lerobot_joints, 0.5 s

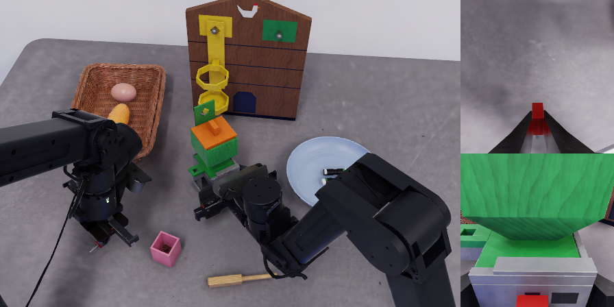R joints 45 123 50 62 9 2, 391 53 54, 79 57 -21, 59 -81 -1, 60. L joints -20 95 60 -64 -4 19, 232 241 47, -14 11 -98, -61 -79 0, 9. Camera -131 -16 743, 64 5 -77, 9 -100 0
{"right_j1.pos": 44.6, "right_j2.pos": 123.2, "right_j3.pos": 50.3, "right_j4.pos": 62.5, "right_j5.pos": 9.2, "right_j6.pos": 1.5, "right_grip.pos": 68, "left_j1.pos": -19.6, "left_j2.pos": 94.7, "left_j3.pos": 60.3, "left_j4.pos": -64.1, "left_j5.pos": -4.3, "left_j6.pos": 19.3, "left_grip.pos": 10}

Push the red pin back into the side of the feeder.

{"right_j1.pos": 44.6, "right_j2.pos": 123.2, "right_j3.pos": 50.3, "right_j4.pos": 62.5, "right_j5.pos": 9.2, "right_j6.pos": 1.5, "right_grip.pos": 21, "left_j1.pos": -14.9, "left_j2.pos": 76.6, "left_j3.pos": 49.9, "left_j4.pos": -39.6, "left_j5.pos": 15.9, "left_j6.pos": 20.1, "left_grip.pos": 0}
